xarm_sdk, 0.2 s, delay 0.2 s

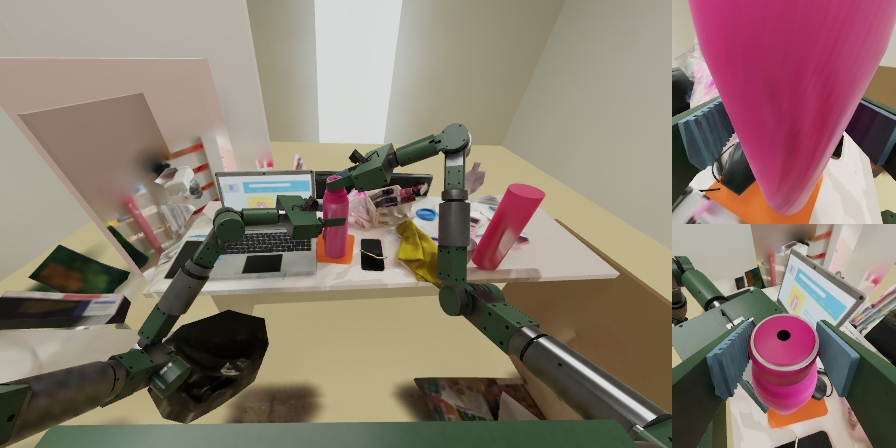R 676 -5 261, 29 83 -48, 94 -33 0, 49. L 674 -1 157, 42 -87 -25, -90 -43 0, 74. Base. Head 0 38. Camera 129 2 535, 80 -1 -60, -1 -100 1
right.set_servo_cartesian([675.7, -4.9, 260.9, 179.9, -61.1, 70.7])
right.set_gripper_position(485)
left.set_servo_cartesian([674.0, -1.0, 157.0, 179.5, -75.5, -64.0])
left.set_gripper_position(730)
base.move(0.0, 0.0, 0.0)
head.move(0.0, 38.0)

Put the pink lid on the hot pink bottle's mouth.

right.set_servo_cartesian([675.8, -5.1, 257.4, 180.3, -60.7, 70.4])
right.set_gripper_position(709)
left.set_servo_cartesian([674.0, -1.0, 157.1, 179.6, -75.5, -64.0])
left.set_gripper_position(323)
base.move(-0.1, 0.0, 0.0)
head.move(0.0, 37.9)
